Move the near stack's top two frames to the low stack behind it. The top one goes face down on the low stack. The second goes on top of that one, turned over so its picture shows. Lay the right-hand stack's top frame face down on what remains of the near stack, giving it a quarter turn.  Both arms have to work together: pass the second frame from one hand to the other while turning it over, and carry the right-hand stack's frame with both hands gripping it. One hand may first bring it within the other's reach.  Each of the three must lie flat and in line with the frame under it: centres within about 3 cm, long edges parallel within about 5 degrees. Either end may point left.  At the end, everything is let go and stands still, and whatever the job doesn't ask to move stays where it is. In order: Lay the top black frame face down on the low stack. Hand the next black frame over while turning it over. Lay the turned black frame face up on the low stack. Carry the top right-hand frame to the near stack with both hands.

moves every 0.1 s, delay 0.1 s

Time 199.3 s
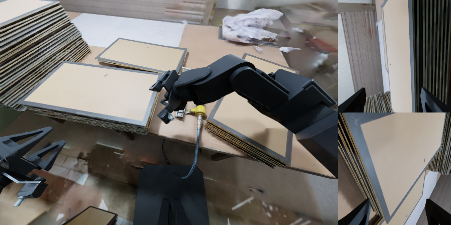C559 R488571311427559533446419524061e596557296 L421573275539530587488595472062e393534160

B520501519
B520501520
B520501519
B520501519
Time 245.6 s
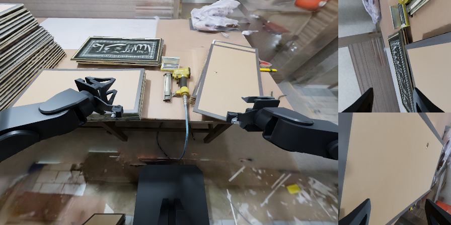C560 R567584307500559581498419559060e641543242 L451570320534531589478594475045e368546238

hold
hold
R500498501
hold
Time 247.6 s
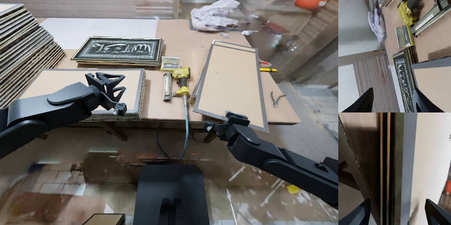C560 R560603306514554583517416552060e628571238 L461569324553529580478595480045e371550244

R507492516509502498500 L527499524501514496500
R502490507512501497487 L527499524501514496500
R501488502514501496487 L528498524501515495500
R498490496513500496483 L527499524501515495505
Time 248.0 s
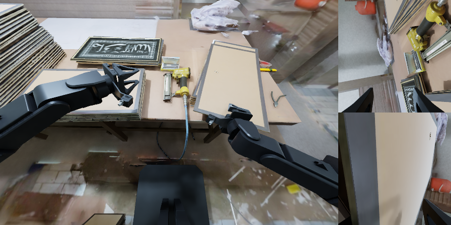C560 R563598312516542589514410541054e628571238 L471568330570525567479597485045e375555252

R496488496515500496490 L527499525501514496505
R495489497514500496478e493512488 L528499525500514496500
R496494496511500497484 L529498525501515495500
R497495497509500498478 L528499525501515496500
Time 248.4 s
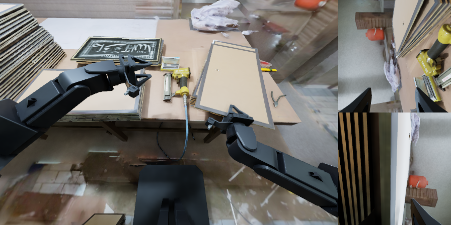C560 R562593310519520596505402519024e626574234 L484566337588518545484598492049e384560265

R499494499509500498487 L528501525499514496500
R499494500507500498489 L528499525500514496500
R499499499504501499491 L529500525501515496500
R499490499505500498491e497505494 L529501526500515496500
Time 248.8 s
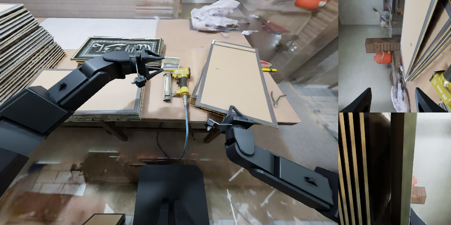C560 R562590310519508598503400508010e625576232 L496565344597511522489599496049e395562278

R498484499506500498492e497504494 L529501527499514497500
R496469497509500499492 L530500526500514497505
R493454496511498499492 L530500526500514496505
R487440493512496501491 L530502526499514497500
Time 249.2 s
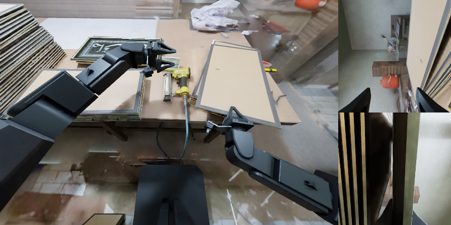C560 R562590309520505598497400506010e625577230 L506564350600505500495600499051e407561290

R484431492513494501491 L530502526499514497500
R486430492514494502491 L524501523500511498500
R487437492512495503491e498501506 L520502521499507499500
R494459494508497502491e497503501 L510504513499503500500
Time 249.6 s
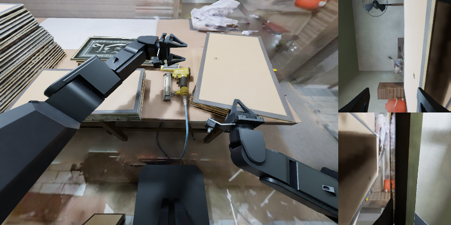C560 R556572305513498599494400499011e625576233 L518563358597499476502600501053e427557303

R499471498508500504491 L504504508
R502480499506501503491 L501502502
R502482499506501502491
R502482500506500502491
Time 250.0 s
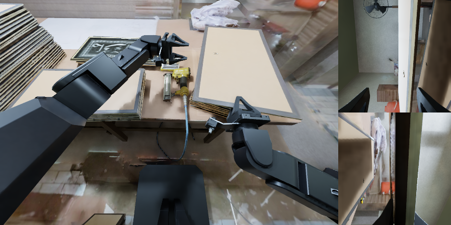C560 R555568304512496599495400497011e624577233 L519564360597498475502600500053e431556305

R502481500506500502491
R501484500505501502491 L502500500
R500489500504500501491 L502499500
R500494501 L502499500
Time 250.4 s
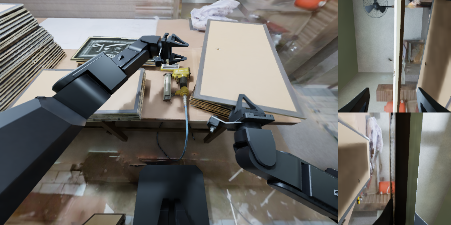C560 R555565304512493599496400493011e624577232 L519564360597499475501600499053e431556305

R500496501 L502499499
R500498501
R501498500
hold
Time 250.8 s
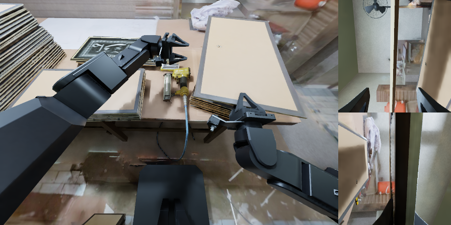C560 R555564304512491599497400491011e624577233 L519564360597499475501600500053e432556305

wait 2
L506497495501500500500
L512493489503500500500
L522492484503501499500
L526496484
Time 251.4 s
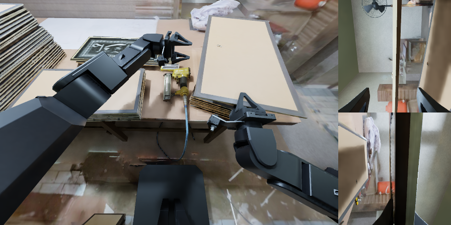C560 R555564304512491599497400491011e624577233 L522562359597500476501600502053e432556305

L529500486
L532502485
Re497504495 L525504488
Re497504495 L517505491
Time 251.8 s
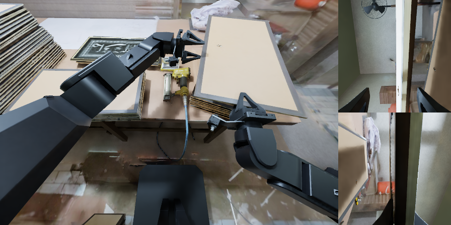C560 R555564304512491599497400491011e624577233 L534559355597499476502600504053e436556306

R500502499 L507506496499500500460
R498503500 L503505497499500500460
R498503500 L501505497499500500462
R498504501 L500502498499501499482
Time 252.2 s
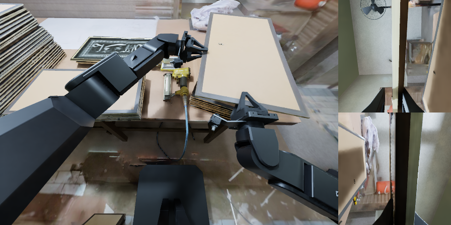C560 R556562304512490599497401490011e624577232 L537561354597500476501600504014e438557306

R498506501 L500500498500501499492
R498505501 L500500499499500499491
R495505503498498500491 L495500499499498499492
R491504504499497500491 L489501499500497499492
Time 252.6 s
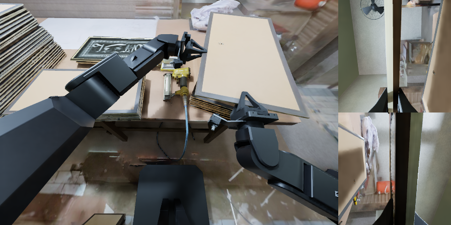C560 R555562304513490599497401490011e624578232 L536561354597500476501600504010e437557306

R483503508499494499491 L477502499500495499492
R477501510500491499491 L469500499500493499492
R474500512501489500491 L462499498500492499492
R472502511500488500491 L458501496499491500492
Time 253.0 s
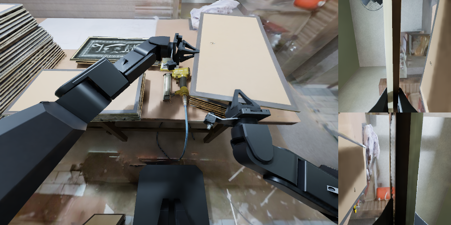C559 R548561308505490599497401490011e620577236 L525560356599500485501600504010e427557303

R469503512499486500491 L453503495499489500492
R467502513499485500491 L450502494499488499492
R464502514499484500491 L446503491499487499492
R462502514499483501491 L443501490499486499492
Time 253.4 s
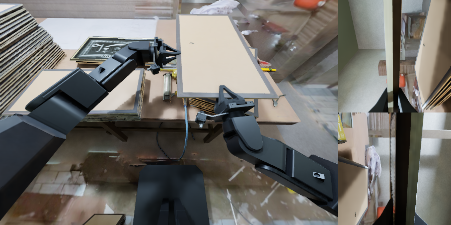C559 R537562314487492599498400491011e618578242 L506562357600500504500600502010e410560293

R459501514500482501491 L441500487499485499492
R458501514500481501491 L441499485500485499492
R456500514499480501491 L439499482500484499492
R454500514499479500491 L439500480499483499492
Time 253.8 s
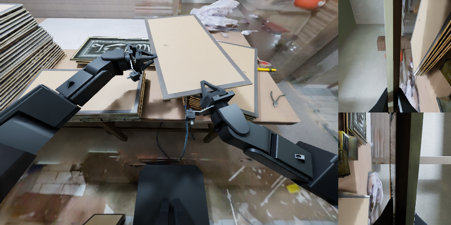C559 R523564320463493593500400493011e614578252 L482564355596500529500600500010e392561277

R452499513500479501491 L441499477500482499492
R451499512500479501491 L442498475500482500492
R452501512499478501491 L445499473500482500492
R452500512499478501491 L447499472500482500492
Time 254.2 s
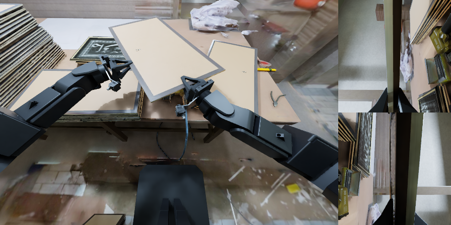C559 R507565327438495578500400494011e609577264 L458566348583500555501600499010e377558257

R452500511499478501491 L450499471500482499492
R451501511499478501491 L452499471500481500492
R453501511499479501491 L457499471499482500492
R454501510499479501491 L460499472499482500492
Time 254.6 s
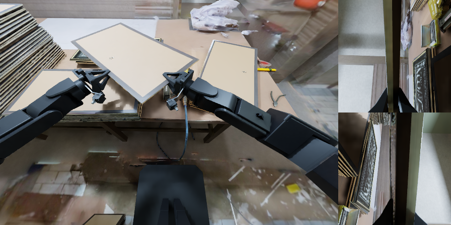C559 R490567333417498556500400497011e601574276 L437569339563499578503600498010e368549239

R456502509499480501491 L465499473500483500492
R458502509499481501491 L468500474500483500492
R460502509500481501491 L472501476500484501492
R462502509500482501491 L475500479500485501492
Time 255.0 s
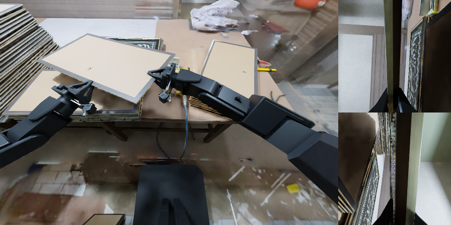C559 R475570338405500530500400498011e590571288 L423573328539500592506600497010e364539229

R465501509500484501490 L479501482500486501492
R467501508500484501490 L482499483501486501492
R469500507499486501490 L485498486501487501492
R471500507499487501490 L486499488501489501492
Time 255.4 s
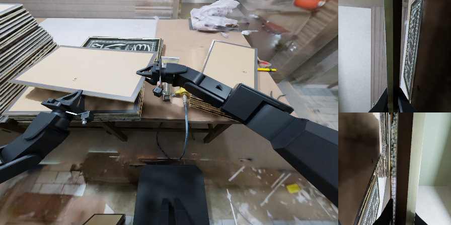C559 R464572341400501509499400498011e578568296 L415576321519501598507600498010e363536225

R475500506500488501490 L489498491501490501492
R477499506500489501490 L491498492501491501492
R480500505499492501490 L493499494502492501492
R482502504499493501490 L494502495501493500492
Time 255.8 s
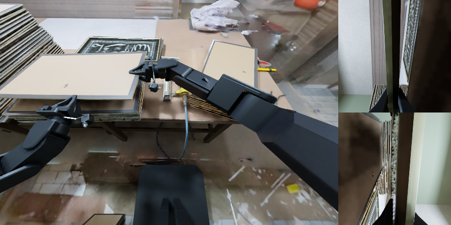C559 R455574344401502489498400499011e565563302 L410577315502501600506600498010e363536223

R486505503499495500490 L495506497501495499492
R488507502500498499491 L496508500501498499492
R492508500500499498491 L496512501502499498492
R493511500500500497491 L496516501
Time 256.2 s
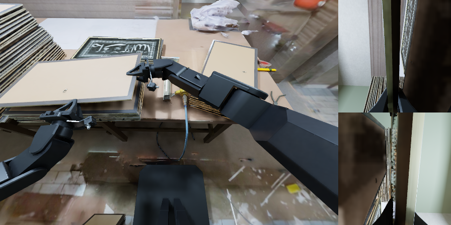C559 R452578345401504483496400500011e559562304 L409581313496502600509600498010e365541221

R494509500 L497513502501500499492
R495507501500500498491 L497509503501500499492
R495503501 L497504503501500500526
R496502500 L498502501501500500526
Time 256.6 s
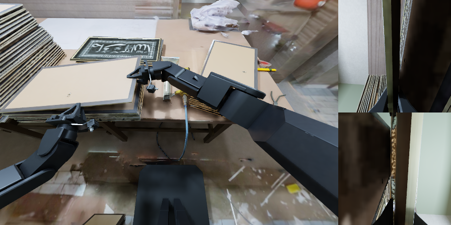C559 R451581345402507483493400500011e557562304 L408586313495501600512599499012e366546219

R497501500 L499500493501500501520
R497500500 L499500484
R497503500501500496514 L500503472
R497506500501501492500 L501500466
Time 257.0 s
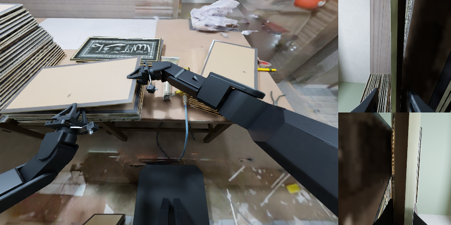C559 R451582345402508483492400500011e557561305 L409586309494499600513599502033e366545217

R498507500501500487514 L500489470
R499508497501499485500 L500481475
R501508499502500484510 L502473479500503502500
R502508499502499484509 L503471480
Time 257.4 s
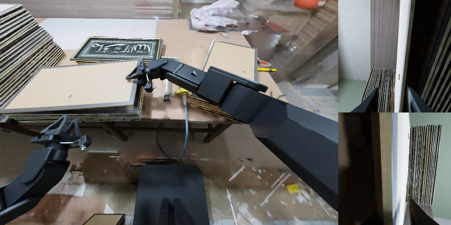C559 R450586345405526484473404500027e556556307 L408583296493500600513599501033e364537215

R503508499502499484514 L505475486500503502500
R504509501502500484510 L505481491499503501500
R507507500502500487510 L503489496
R509505498501499490505e503483506 L504496501500504502500
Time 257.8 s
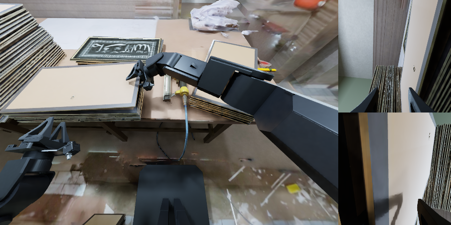C559 R451589346413547485453412499044e556549310 L408575290493501600513599500033e362526219

R517502498501499495500e513488503 L502497503
R525501501 L500497503
R533502505 L500498503
R533503505 L500498503
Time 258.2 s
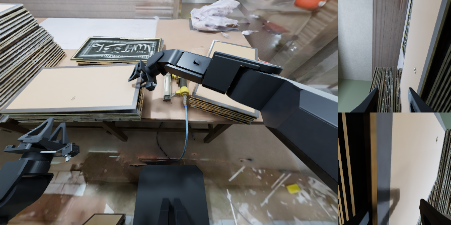C560 R458592343417553484447415496048e562547310 L411577288494501600513599500033e364527220

R527491502 L500498502
R523481500 L500499502
R521469502 L500499502
R520462503
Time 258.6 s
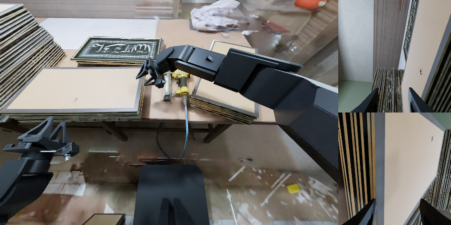C560 R467587344417553484447416496048e570545310 L411576289495500600512599500033e364526220

R519461503
R519462502
R518472501
R516479502
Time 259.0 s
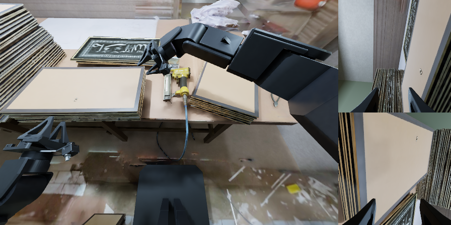C560 R472571344417553484447415496048e577537311 L411576289495500600512599500033e364526220

R511491502
R508499502
R507503502
R507504502
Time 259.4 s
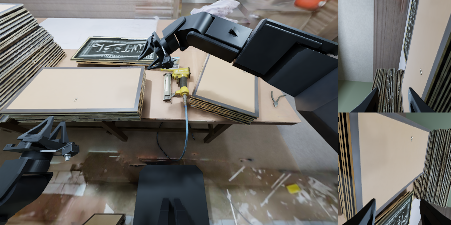C560 R474567344417553484447415495048e579534311 L411576289495500600512599500033e364526220

R507504503498502499500
R507504503498502499500
R506504502
R503503501
R501503500
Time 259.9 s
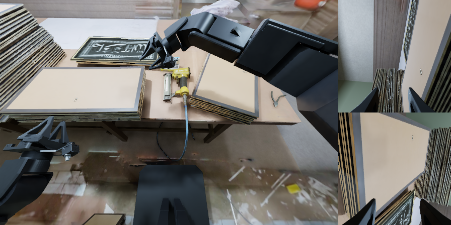C560 R476567345417553484447415497048e580534310 L411576289495500600512599500033e364526220

R500502499
hold
hold
hold
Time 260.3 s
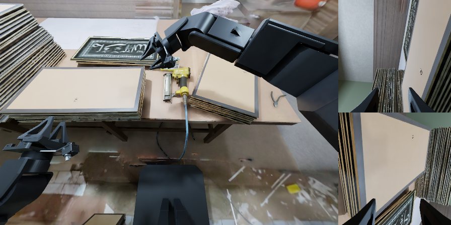C560 R476567345417553484447415497048e580534310 L411576289495500600512599500033e364526220

hold
hold
hold
hold
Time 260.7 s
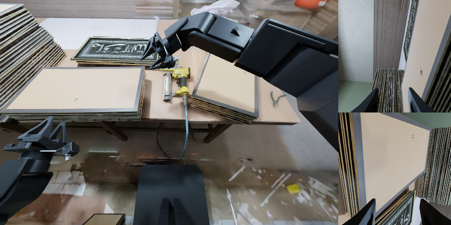C560 R476567345417553484447415497048e580534310 L411576289495500600512599500033e364526220

hold
hold
hold
hold
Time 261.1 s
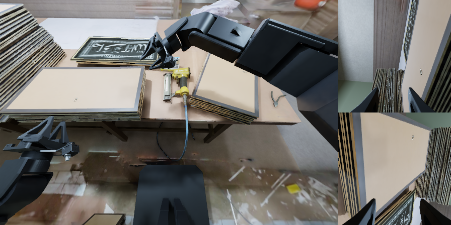C560 R476567345417553484447415497048e580534310 L411576289495500600512599500033e364526220

done
